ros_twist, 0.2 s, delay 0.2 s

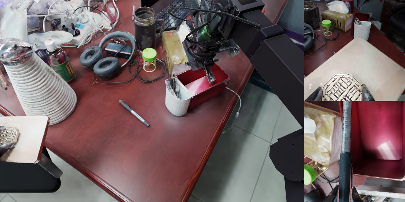R 492 -110 160, 38 7 -92, -87 -32 -38, 13. L 229 280 221, 61 -74 -28, -77 -64 1, 41. Camera 70 -2 587, 56 1 -83, 1 -100 0

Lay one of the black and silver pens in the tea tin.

right_twist: {linear: {x: 0.009, y: 0.000, z: -0.096}, angular: {x: -0.05, y: 0.21, z: 0.08}}
right_gripper: {position: 0.000}
left_twist: {linear: {x: 0.000, y: 0.000, z: 0.000}, angular: {x: 0.00, y: 0.00, z: 0.00}}
left_gripper: {position: 0.000}
